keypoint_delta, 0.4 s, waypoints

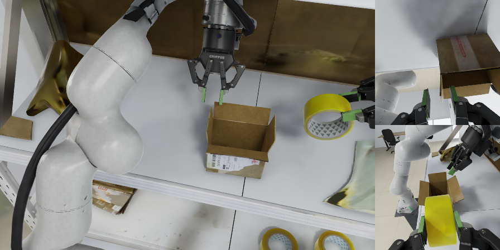R 318 479 487, -90 40 16, 17 -1 99, 47. L 60 563 601, -10 82 -56, 99 1 -17, 37. Camera 1143, 0 74 67, 100 0 0

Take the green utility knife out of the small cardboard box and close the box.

R502501498506500539492500460 L500562458493497496502498497
